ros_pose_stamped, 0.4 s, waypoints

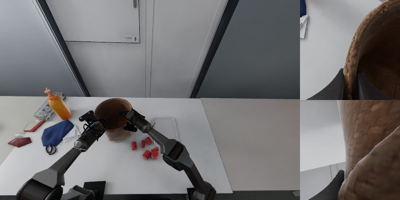R 430 99 213, 61 14 -78, 6 97 22, 12. L 351 305 227, 60 36 -72, 63 -76 14, 15. Camera -59 -5 897, 68 -2 -73, 0 -100 3
right_pose: {position: {x: 0.4303, y: 0.0989, z: 0.2134}, orientation: {x: 0.064, y: 0.942, z: 0.095, w: 0.315}}
right_gripper: {position: 0.0118}
left_pose: {position: {x: 0.3506, y: 0.3054, z: 0.2270}, orientation: {x: -0.863, y: -0.338, z: -0.370, w: 0.062}}
left_gripper: {position: 0.0146}

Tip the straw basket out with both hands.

right_pose: {position: {x: 0.4279, y: 0.0973, z: 0.2114}, orientation: {x: 0.070, y: 0.947, z: 0.090, w: 0.299}}
right_gripper: {position: 0.0000}
left_pose: {position: {x: 0.3495, y: 0.3042, z: 0.2227}, orientation: {x: -0.865, y: -0.339, z: -0.364, w: 0.062}}
left_gripper: {position: 0.0000}
